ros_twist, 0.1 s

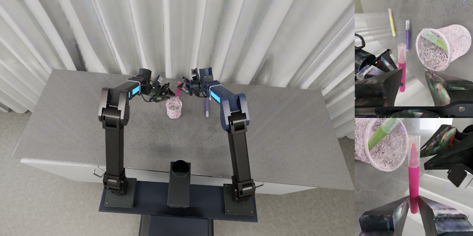R 537 23 156, 28 80 -53, 3 54 84, 14. L 480 68 154, 19 -75 -63, -4 64 -77, 39. Camera -88 9 1015, 45 2 -89, 5 -100 1

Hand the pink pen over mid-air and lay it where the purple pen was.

right_twist: {linear: {x: 0.003, y: 0.035, z: -0.001}, angular: {x: 0.14, y: -0.02, z: -0.01}}
right_gripper: {position: 0.000}
left_twist: {linear: {x: 0.012, y: 0.016, z: 0.014}, angular: {x: -0.48, y: -0.13, z: 0.12}}
left_gripper: {position: 0.040}
